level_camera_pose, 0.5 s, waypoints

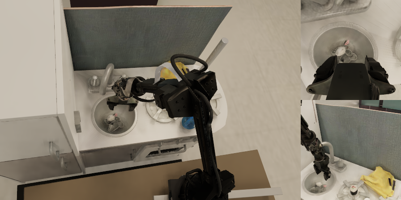R 52 720 300, 0 100 2, 100 0 2, 55. Camera 765, 19 89 41, 98 -21 0
R513680325500600502600500502055

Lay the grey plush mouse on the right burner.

R509691316501600500592499539056
